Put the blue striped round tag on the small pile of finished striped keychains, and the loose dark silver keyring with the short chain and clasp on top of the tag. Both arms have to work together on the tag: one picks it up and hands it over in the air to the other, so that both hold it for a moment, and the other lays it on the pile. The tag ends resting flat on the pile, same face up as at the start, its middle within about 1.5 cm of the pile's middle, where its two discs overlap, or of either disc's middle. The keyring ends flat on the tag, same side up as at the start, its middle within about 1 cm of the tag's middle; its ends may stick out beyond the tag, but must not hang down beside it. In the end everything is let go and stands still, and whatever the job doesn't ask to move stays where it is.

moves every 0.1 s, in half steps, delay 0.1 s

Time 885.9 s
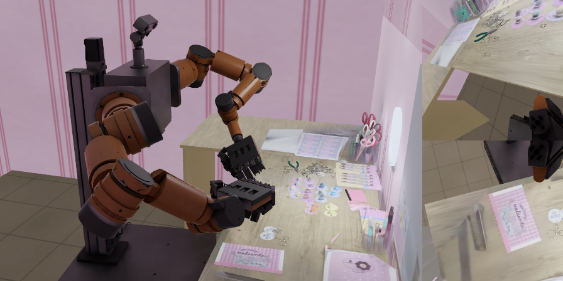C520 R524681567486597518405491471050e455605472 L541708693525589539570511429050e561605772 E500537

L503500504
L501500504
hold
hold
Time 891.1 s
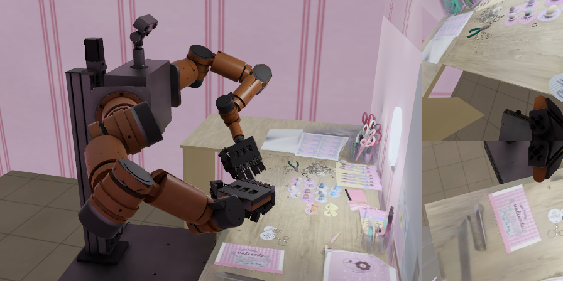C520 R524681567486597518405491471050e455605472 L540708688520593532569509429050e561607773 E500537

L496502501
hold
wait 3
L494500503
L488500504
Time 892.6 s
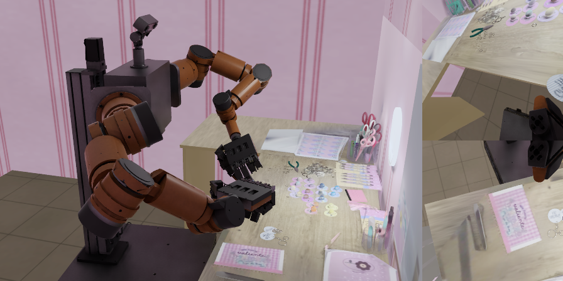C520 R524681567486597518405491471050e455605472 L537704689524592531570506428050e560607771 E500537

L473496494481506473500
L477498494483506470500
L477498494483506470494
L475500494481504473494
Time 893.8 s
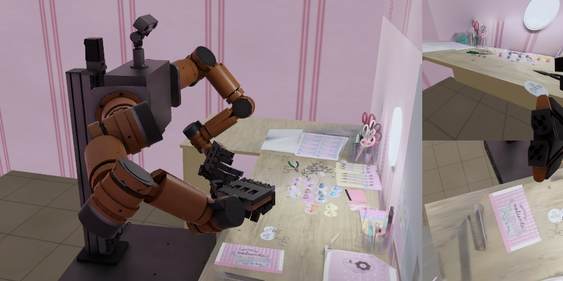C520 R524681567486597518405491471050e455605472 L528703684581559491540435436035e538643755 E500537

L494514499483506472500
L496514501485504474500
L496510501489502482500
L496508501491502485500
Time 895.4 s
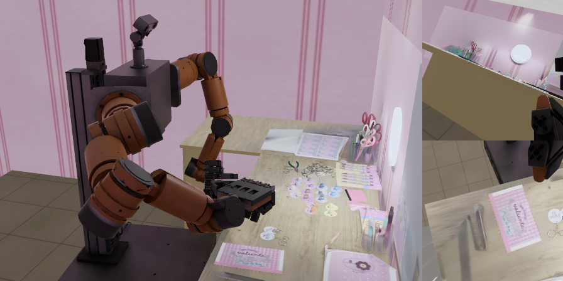C520 R524681567486597518405491471050e455605472 L527709684596512474500410457035e513668764 E500537

L498506502494500491500
L500506500494500491500
L500504500495500493500e441524510
L498504502495500493500e436522505
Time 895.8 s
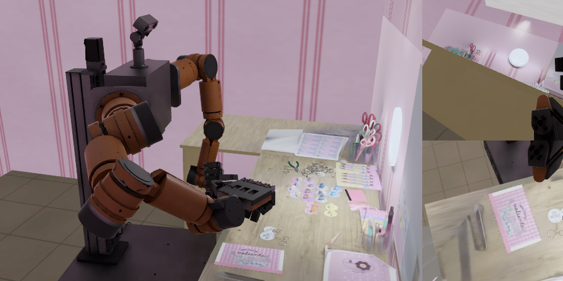C520 R524681567486597518405491471050e455605472 L527710684596505473494408461035e504673765 E500537

L501506504494500491500
L498508502
L498506500
hold
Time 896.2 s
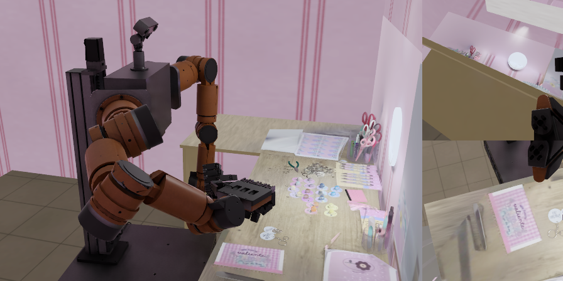C520 R525681567486597518405491471050e454605472 L527710684596499472489407464035e497677765 E500537

R500496500
R500496500
hold
hold
hold
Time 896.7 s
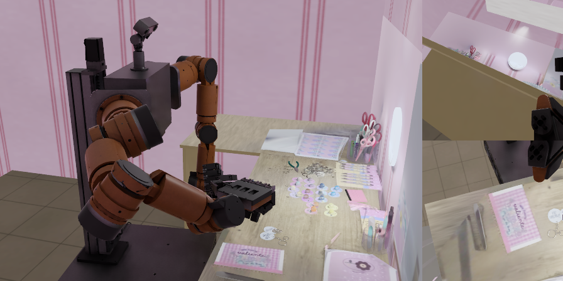C520 R524681567486597518405491471050e454605472 L527710684596500472489407464035e497677765 E500537

hold
L508502497
L513500496
L514500498e518498501
L512502496e520498501
L512502496
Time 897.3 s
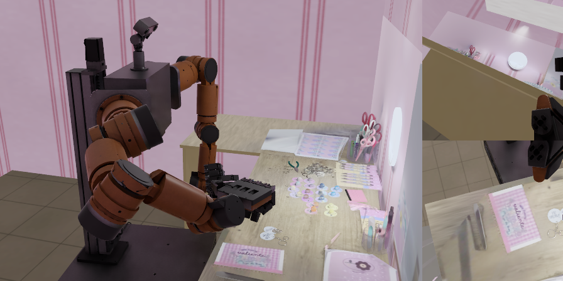C520 R524681567486597518405491471050e454605472 L529710683596500472489408464035e499677765 E500537

L512500498
L510502498
L508502499
L508502499500500502500e517498503
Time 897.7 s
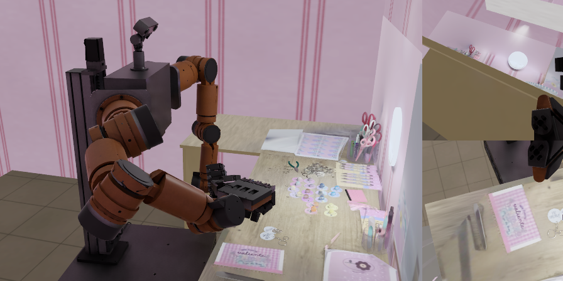C520 R524681567486597518405491471050e454605472 L531710683596500472489408463035e500677765 E500537

L508502497e517498503
L508500499
L506500499
L506500499
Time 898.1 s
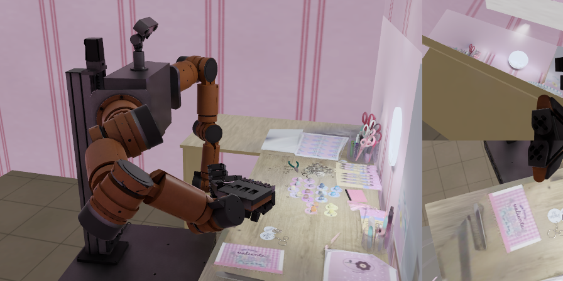C520 R525681567486597518405491471050e454605472 L533710683596501472490408463035e502676766 E500537

L506500497
L504502497
L502500500
L502496500
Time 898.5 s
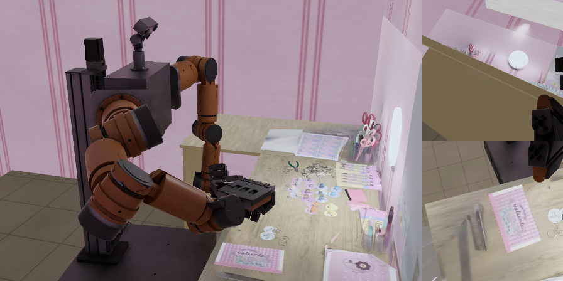C520 R525681567486597518405491471050e454605472 L533710682596501472490408463035e502676766 E500537

L504496499e537494512
L502496500e541494513
L504498499500500500495
L500500498502502500495
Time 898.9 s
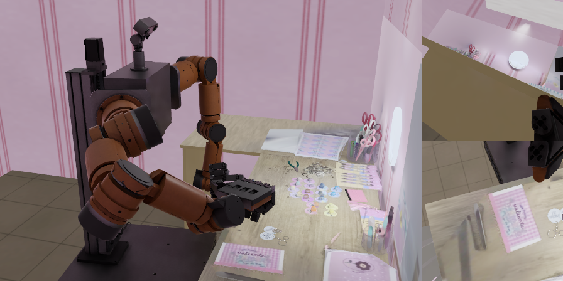C520 R525681567486597518405491471050e454605472 L534709682596500472490408463033e507676767 E500537

L502500500500500500493e508498501
L504500499500500500495e495500495
L502502500500500500493
L500500498500502500495
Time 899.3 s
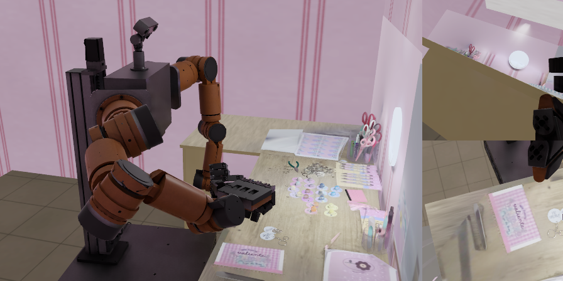C520 R524681567486597518405491471050e454605472 L534709682596501472490408463021e507675767 E500537

L502500502500498500494e505500503
L502500500500500500493
L502502500500500500495
L502500500500500500495
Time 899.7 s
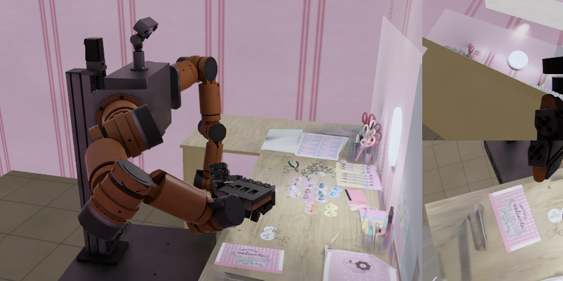C520 R524681567486597518405491471050e454605472 L534709682596500472490408463007e507675767 E500537

L500502500500500500496
hold
Le507500503
Le509500505
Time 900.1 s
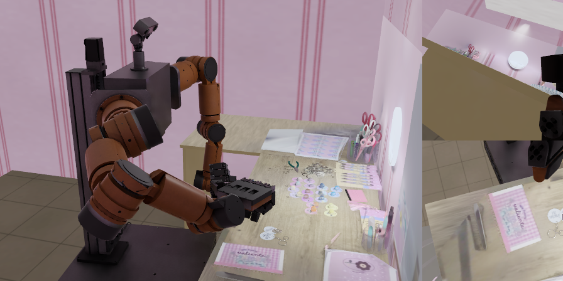C520 R524681567486597518405491471050e454605472 L534709682596500472489408463000e506675766 E500537

L502500502500500500507
hold
hold
hold
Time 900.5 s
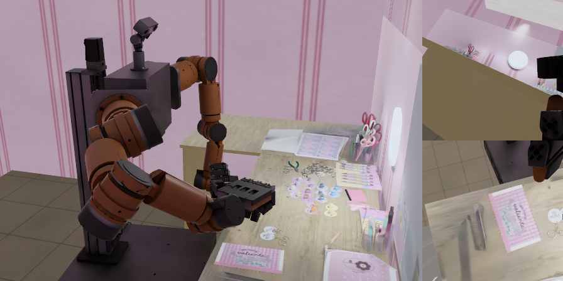C520 R524681567486597518405491471050e454605472 L534709682596500472489408463000e507675767 E500537

hold
hold
hold
hold
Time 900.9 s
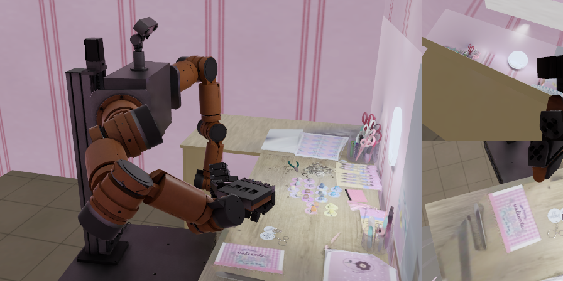C520 R524681567486597518405491471050e454605472 L534709682596500472489408463000e509675768 E500537

L498486502502498502500
L496472503503498504500
L499472504507500519500
L499472506513498530500
L504474510516496534500
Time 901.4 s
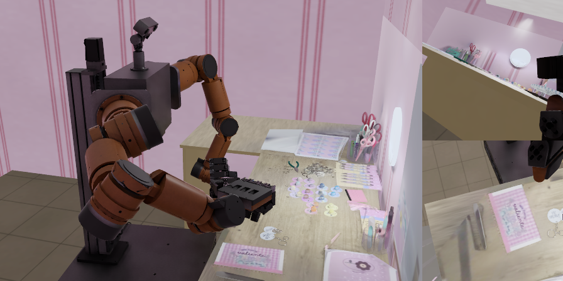C520 R525681567486597518405491471050e455605472 L533704683596511474499409459000e524669772 E500537

L504474510514496534500
L501474508514496534500
L503476508516494534500
L503476508516494534500
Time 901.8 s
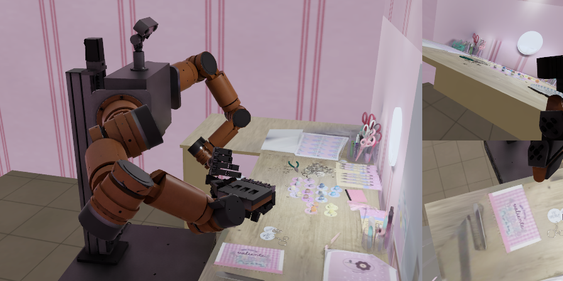C520 R525681567486597518405491471050e455605472 L534699684590538480524417449000e539658776 E500537

L503476508513496532500
L507478507513496532500
L511480506516494534500
L513482506516494534500e539436489
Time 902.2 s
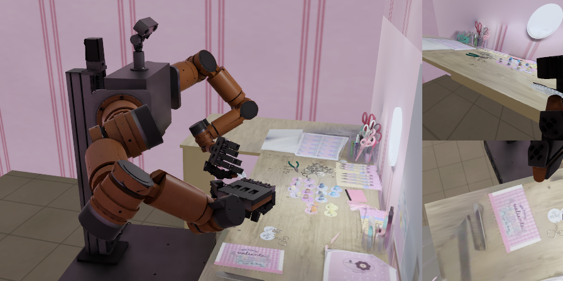C520 R525681567486597518405491471050e455605472 L534695686578561490545432442000e547647776 E500537

L517484503513496532500e536414458
L520486501513496532500
L522486500515496532500
L528482495514498526500
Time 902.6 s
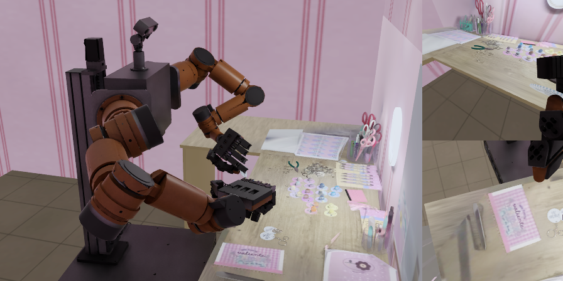C520 R525681568486597518405491471050e455605472 L538694688557582501565456438000e553627765 E500537

L534482494514498522500
L522490498509498515500
L522492496506498513500
L524502500510496525500
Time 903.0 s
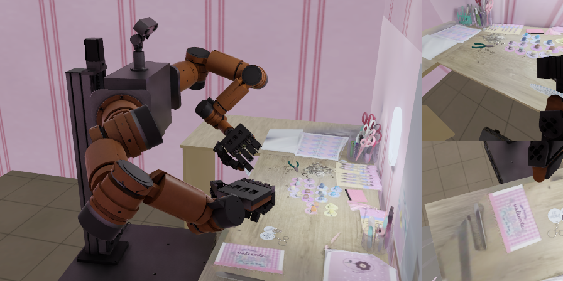C520 R525681567486597518405491471050e454605472 L542692687543590509571472435000e551602752 E500537

R498496500 L527494502510494521500e546474580
L529496501510494521500
R500504500 L528498499510496525500
L528496497507496519500e523484563
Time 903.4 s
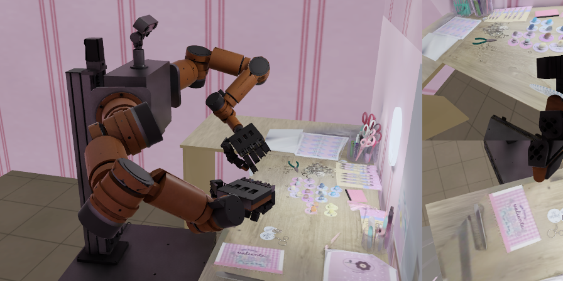C520 R524680567486597518405491471050e455604472 L547692687526595518576491436000e558596766 E500537

L526498500508496521500e517488556
L527502502511494527500
L526498500509496519500
L524502498509496519500e506488525
